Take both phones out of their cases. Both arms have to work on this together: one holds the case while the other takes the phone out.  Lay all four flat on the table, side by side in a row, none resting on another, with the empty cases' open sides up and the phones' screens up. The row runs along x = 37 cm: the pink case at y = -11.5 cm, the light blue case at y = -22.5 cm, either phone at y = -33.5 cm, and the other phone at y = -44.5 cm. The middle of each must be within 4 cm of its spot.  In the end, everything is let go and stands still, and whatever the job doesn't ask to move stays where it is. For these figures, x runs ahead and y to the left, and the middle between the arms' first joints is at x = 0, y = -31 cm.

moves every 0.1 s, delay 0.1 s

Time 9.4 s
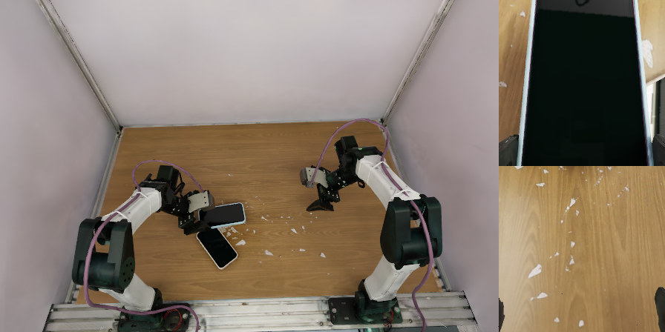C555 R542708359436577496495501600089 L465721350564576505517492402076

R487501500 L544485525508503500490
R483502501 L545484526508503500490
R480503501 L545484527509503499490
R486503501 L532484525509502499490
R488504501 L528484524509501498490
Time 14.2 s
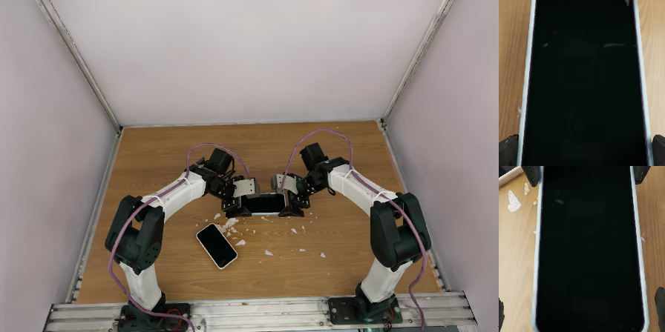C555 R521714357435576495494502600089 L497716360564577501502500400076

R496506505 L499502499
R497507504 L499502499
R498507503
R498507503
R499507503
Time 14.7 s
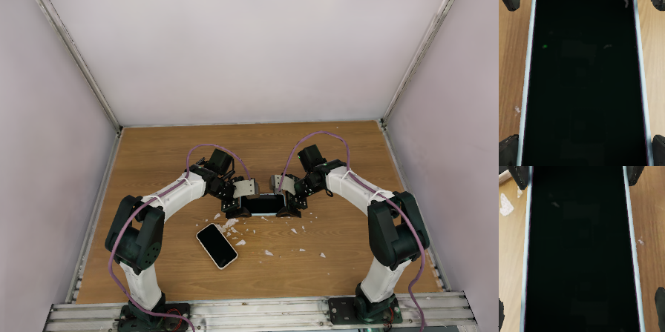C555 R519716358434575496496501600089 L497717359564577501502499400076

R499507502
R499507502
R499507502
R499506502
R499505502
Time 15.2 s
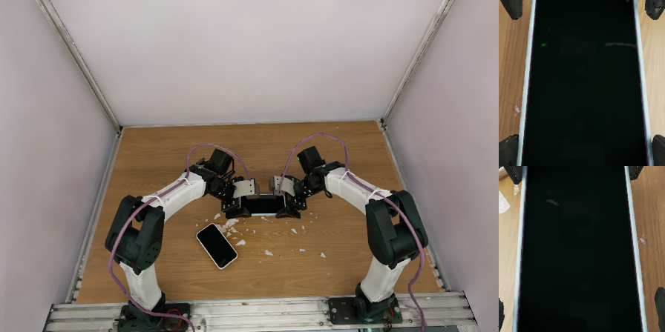C555 R519718358434575496496501600089 L497717359564577501502499400076

R499504502
R499503502
R499502501
R500502501
R500502501
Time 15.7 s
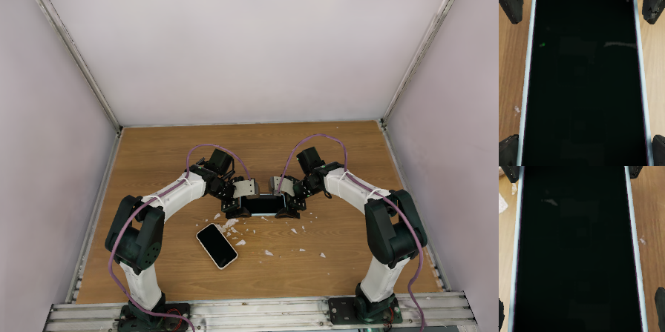C555 R519719358434575497496501600089 L497717359564577501502499400076

R500502501
hold
hold
hold
hold
R501500500500500499460
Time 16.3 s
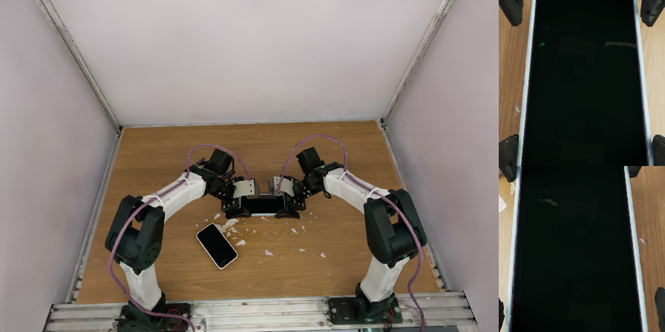C555 R519719358434575497496501600089 L497717359564577501502499400076

R501500500500500499460
R500500501501500500460
R501500501501500500460
R501500501501500500460
R501500501499500501490 L500500499501500498490
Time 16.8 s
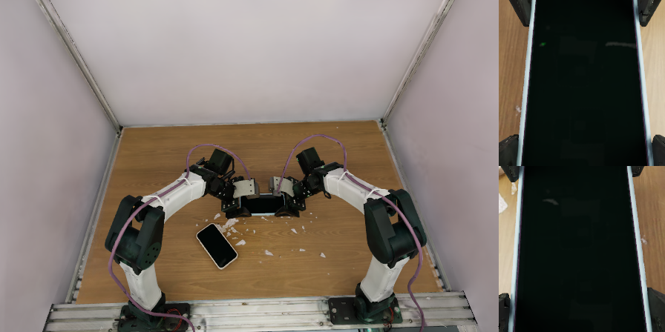C555 R519719358434575496496502600076 L497717359564577501503500400076

R501500501497499502490 L500500499504499497490
R500500501493499504490 L501500499507499495490
R499497500490499507490 L501497500511499494490
R500492502487500509490 L502492503514500492490
R501488503486501509490 L503488506518501491490
R503485505485503510490 L504486509520503491490
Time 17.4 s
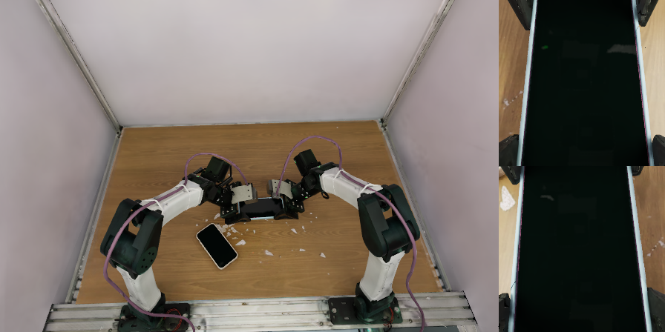C555 R518723357433573489491507599076 L495720357566575505507501400076

R504485504484504510490 L505486509521503491490
R504486503486505508490 L506486509518504493490
R504486503488506506490 L505487509515504495490
R504485504492506505490 L505487509510504496490
R504485504495507505490 L505487509508504496490
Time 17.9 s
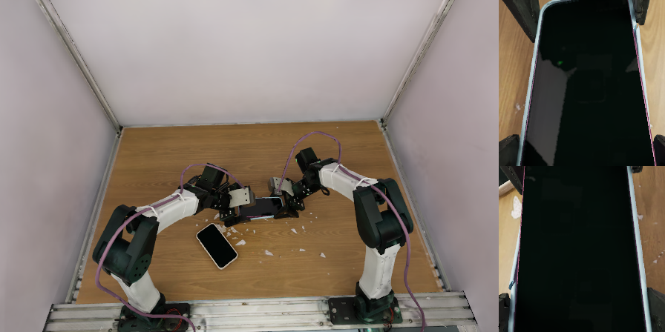C555 R517722357429568482488514598076 L495720357570570513508510401077

R504485504499507505490 L505487508503505496490
R504486504503507505490 L506487507500506496490
R504485503506508505490 L507487507496506495490
R505485505511507505490 L507487508492505494490
R504485507514506504490 L506488508490504494490
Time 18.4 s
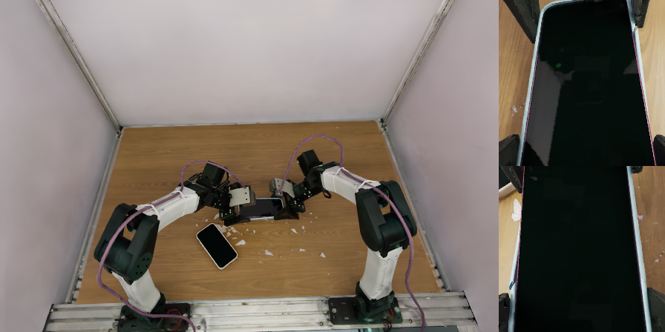C555 R518723356427567486491512599076 L496719357570570508505507400077

R503485508515505504490 L505490508488503494490
R501485508515504504490 L503492508489502495490
R500484509515502504490 L501493507489501495490
R499484508511500501490 L500494506493500499490
R499484508509499498490 L499495505495499501490
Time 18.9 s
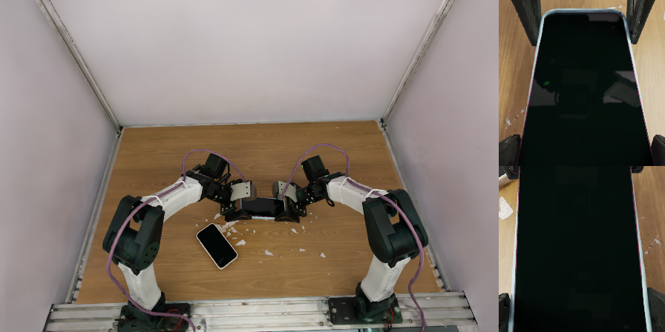C555 R519723356426567496499504600076 L497718358573569499500498400076

R499484509507497494490 L499496504498497505490
R500485510506497490490 L499497504500497508490
R500485509505497489490 L499498504501496510490
R500489508504497489490 L497500504501495513490
R499491507503497492490 L496503503500495512490
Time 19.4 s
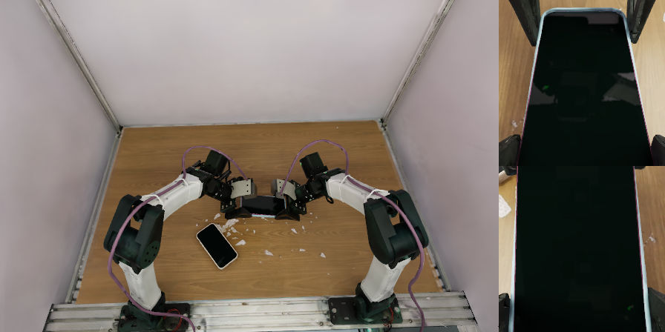C555 R519721356430571496499504600076 L497716359572570498498499400076

R498491507503498495490 L496503503500495511490
R498490507503499498490 L495503504500495509490
R498489507504499499490 L496503504500496508490
R498488508504499499490 L496502504500496507490
R498488508504499499490 L496502504500496507490
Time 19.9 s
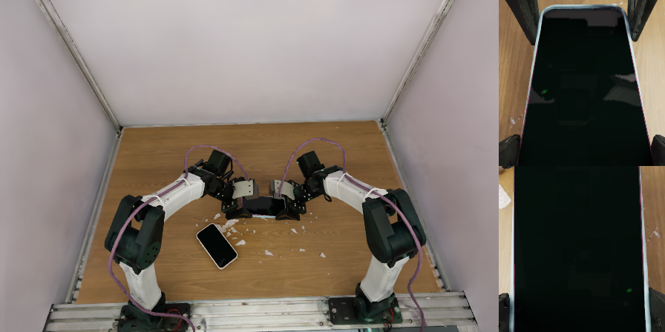C555 R519722356434575495497505600076 L498716358569573499499499400076

R498489508504499500490 L496502504500496506490
R498492506503500500490 L495504503500496506490
R497494504 L495506501499496505490
R497494503 L495506500498497504490
R497494503 L495505500498497503490
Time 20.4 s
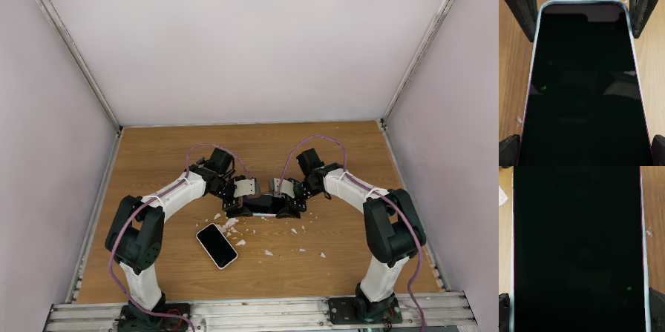C555 R520721357436577496497503600076 L498715359566575500500501400076

R497494503 L496505500498497502490
R497494503502500503490 L496504500498497501490
R497494503501500503490 L496504500498498501490
R498495503501500503490 L497504500498498501490
R498495503 L498504499
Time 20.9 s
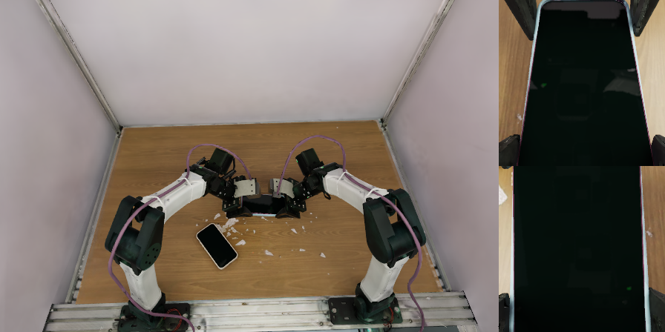C555 R519721357436577496496502600076 L498715359565576501500501400076

R498495503 L498504499
R498495503 L498504499
R498495503 L498504499
R497495502 L498504499
R497495502 L498504499
R496495502 L498504499
R497495502 L498504499
R496495501 L498504499
R497496501 L498504499
R497496501 L498504499498499501514
R497496501 L498504499498499501513
R497496501 L498503499498499501512
R502503497 L505496500502505497500
R507510494498501495490 L510491499504509497500
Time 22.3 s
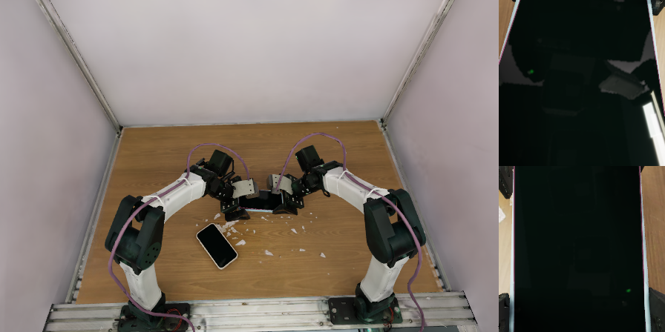C555 R517717359431573497495499600076 L495719359560580502510495401087

R508511493498501494490 L511489499504510498500
R508511493498501495490 L510484500504510499500
R508511494498501495490 L509479502505509500500
R508511494498501495490 L509474502507509501500
R507511493498501495490 L509472503508508501500
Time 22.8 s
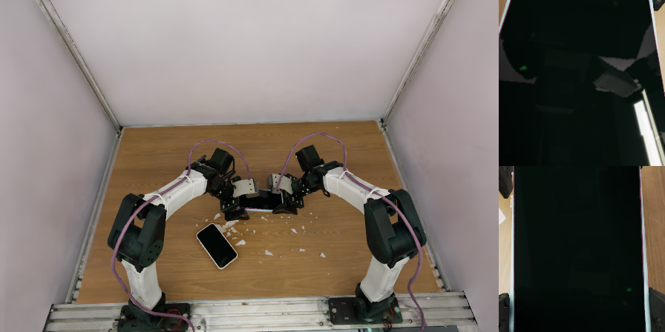C555 R517717359431573498495499600076 L494718359558582499510491401087

R507512494497501495490 L509473503509508501500
R505509495497500496490 L509475503509508501500
R503505497 L508479504509508499500
R501503498 L508481504509508498500
L508484504508508497500
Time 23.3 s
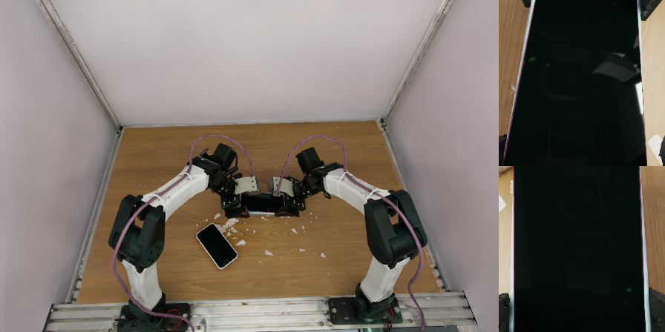C555 R519719358435576497496500600076 L495714359554584498509492401087

L509484505509507497500
L509484505509507497500
R498500501 L509484506509507497500
R498500501 L509485506509507497500
R498500501 L506488505507505497500
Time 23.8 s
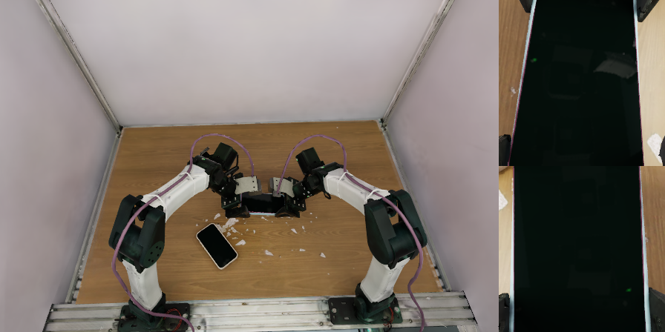C555 R519719358435576497496501600076 L495713359554584498506494400087

R498500501 L503492503505503498500
R498500501 L501495502503501498500
R498499501 L501495502
R498498501 L501495502
R498497502 L501496502
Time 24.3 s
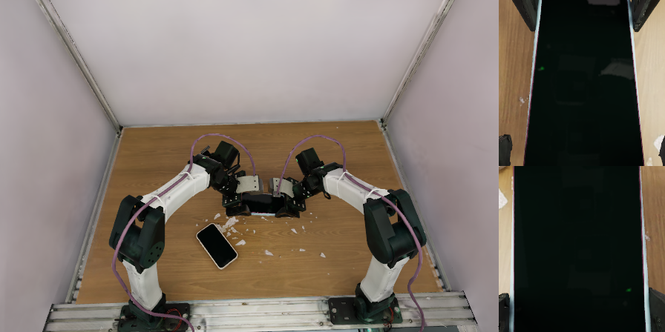C555 R519720357435576496496502600076 L496711359555584499502498400087

R498497502 L500498501
R499497502
R498497501
R499498500 L499502499
R499498500 L499502498
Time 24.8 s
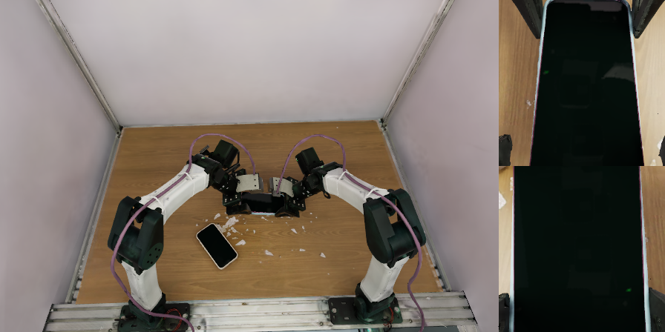C555 R519720358435576496496501600076 L497710360556583501502500400087

L500502498
R499498500 L500502498
L500502498
L499502498
L500502498
L500502498
L500502498
L499502499
L499503499
L500503500
L500503500
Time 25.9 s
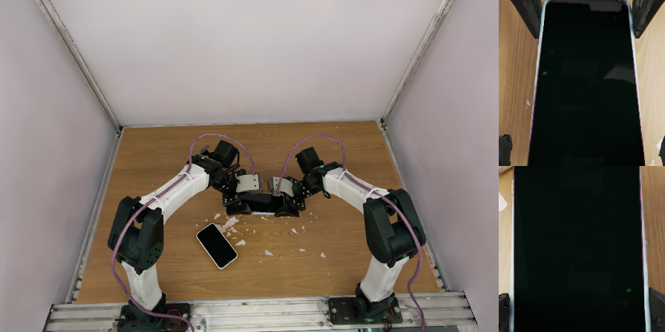C555 R518719358435576496496502600076 L497710360556583501502500400087

L500502501
L500502501
L500502501
L500502501
L500502501
L500502501
L500502501
L500502501
L500502501
L500502501
L500502501
L500502501
L500502501
L500502501
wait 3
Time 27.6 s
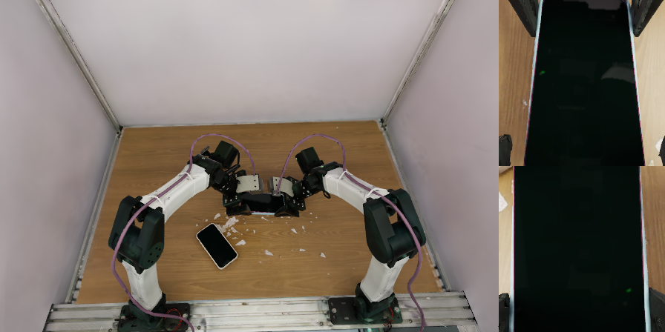C555 R518719358435576496496502600076 L497711360556583500502499400087

hold
hold
L500499501500500500460
L500499501500500500460
L500499501500500500460
L500499501500500500460
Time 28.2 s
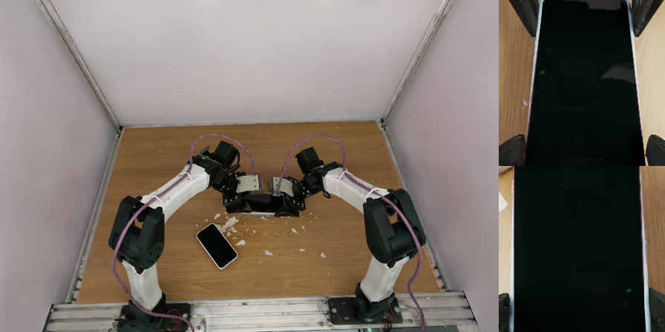C555 R518719358435576496496502600076 L497711360556583500502499400071

L500499501500500500460
L500499501500500500460
hold
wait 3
L500498501501500501490
L500497500501500502490
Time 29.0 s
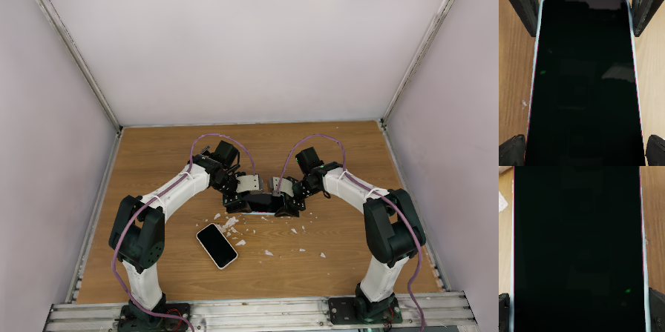C555 R518719358435576496496502600076 L497711360556583500502498400071

L499495500501500504490
L498494501501500505490
L494493500501500504490
R501502499 L491494500502500504490
R503503498500500498490 L486493499502501501490
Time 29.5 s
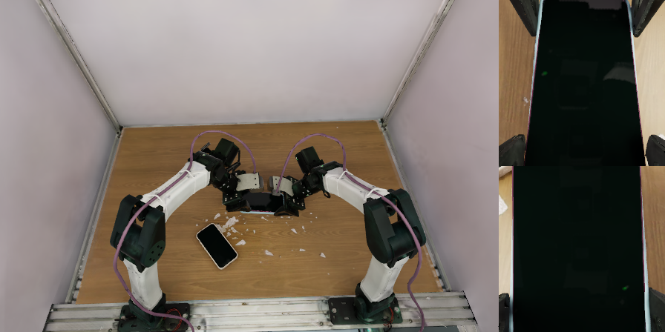C555 R518719358434575496496501600076 L497710360554584499502497400071

R505504498500501496490 L480490499502501499490
R511505498500501492490 L472488499502500493490
R518507498500500488490 L465487498502500487490
R519508497499504485490 L462486496503498483490
R516508497498507484490 L467485496505496480490
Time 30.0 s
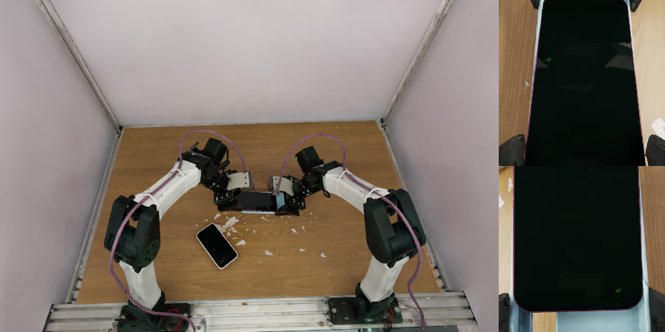C555 R519719359437577497496500600076 L488710360559581498504495400071

R506509498497514487490 L472487497506491483490
R498508499497521490490 L476488498507487486490
R488506501498526492490 L478487497507483489490
R485505503499530494490 L478487498507479491490
R485507505499534495490 L476489499506476493490
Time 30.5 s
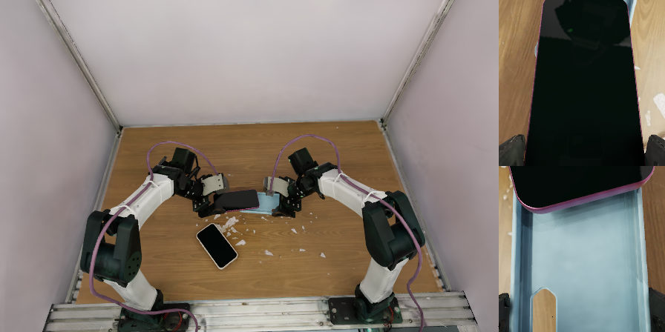C555 R516720358444583503509502600076 L474710359566574510520496402071

R486509508499536496490 L474492501505474495490
R487509510500537496490 L472495504505473497490
R487508511501537497490 L469498505505472498490
R487508512502538497490 L467499506505471499490
R488510512501538497490 L465500506505470499490
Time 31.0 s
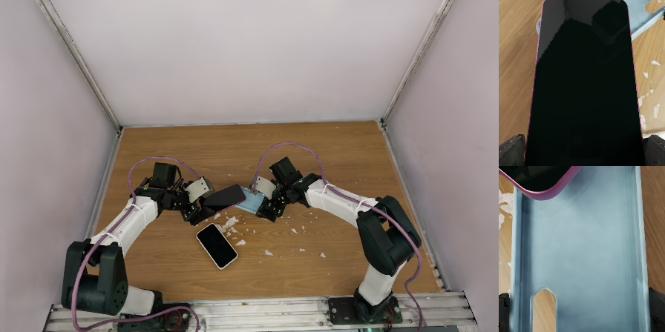C555 R506721358450584518539503592076 L463711356563572531548496412071

R489512512501539497490 L465499507505470500490
R489513514501539497490 L464499507505470500490
R487512517502539497490 L464499507505470500490
R485506520503539497490 L463500507505470500490
R484502521505539498490 L464500507505471501490
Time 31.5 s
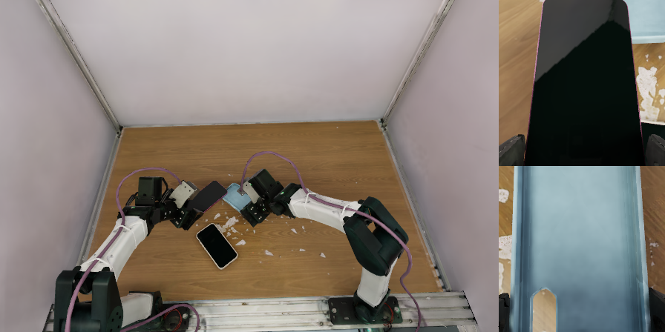C555 R496724357461586531568504574076 L451713355549572549574496432071

R486503519504539498490 L464500507506472501490
R490506515503539496490 L470499507506476501490
R493508514503539495490 L476497507506480501490
R494509513503539495490 L484495507507487501490
R495508511503539494490 L490494508507491501490
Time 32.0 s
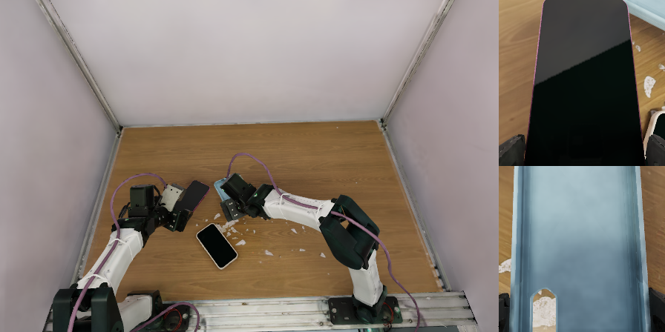C555 R483724361473586543589505546076 L441715355533574559589497454071

R499512510503536494490 L493494507507494501490
R502515509504534493490 L494494506507495501490
R510521507504527493490 L495494506507496501490
R515522506504520492490 L496494506507496501490
R518520506505515493490 L496493506506497501490
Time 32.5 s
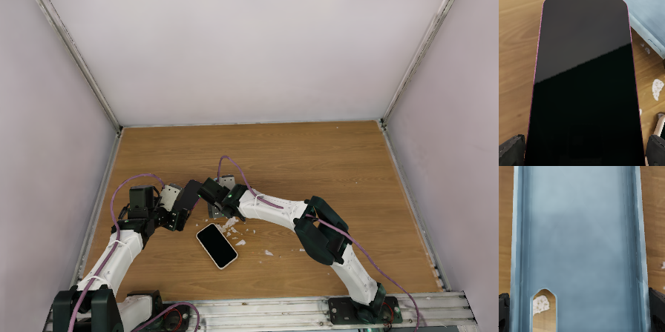C555 R475729363487588547598505517076 L440715355531573561591497458071

R516515507506511493490 L497493506505498501490
R514510508507509494490 L499495505504499500490
R513511508507507494490 L500498502
R512512507507507494490
R512514507507506494490
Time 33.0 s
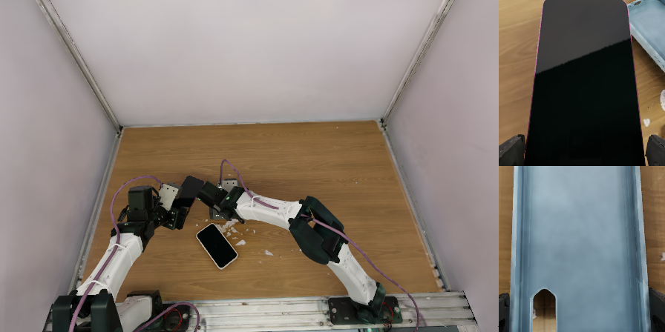C555 R476732363491588547599504511076 L439713357528570566592500460071

R513515506506506494490
R513515506506506493490
R514515505506505493490
R515515505506505493490
R515513505506505493490
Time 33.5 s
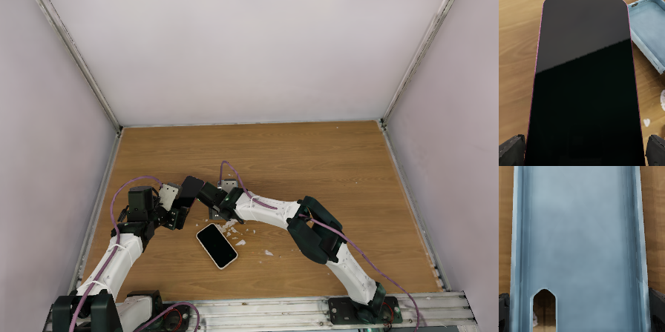C555 R476734364491588547599505510076 L439713357528570566592500460071

R515512504506505493490
R516512504505505492490
R517512503505505492490
R517512503505505492490
R516511503505505492490
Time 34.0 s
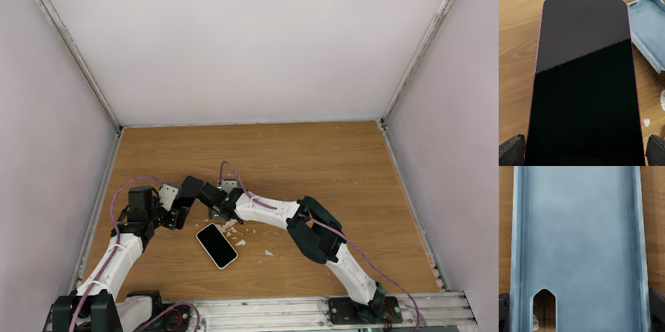C555 R476735364491587548599505509076 L439713357528570566592500460071

R512508504505504494490
R509505503503503496490
R508503502501502497490
R506502501
R504501500
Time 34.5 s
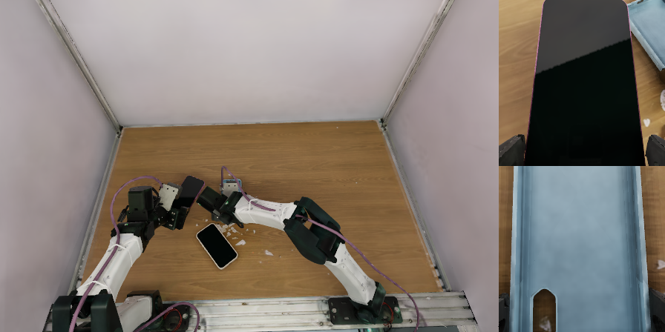C555 R478737365497585553600500506076 L439713357528570566592500460071

R503501499
R502501498
R502501498
R501501498
R501501498
R501501498
R501500498
R501500498
hold
R500500499499500500514
